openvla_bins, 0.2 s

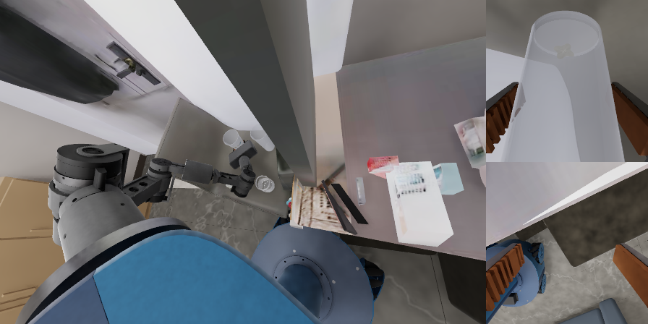R 621 179 18, 49 20 85, 74 42 -52, 68. L -18 -87 888, -14 -47 87, -79 58 19, 60. Base. Head 42 79. Camera 790, -43 -30 -85

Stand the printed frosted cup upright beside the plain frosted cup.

128 128 128 128 128 128 255 128 129 131 129 127 127 213 128 128 128 128 128
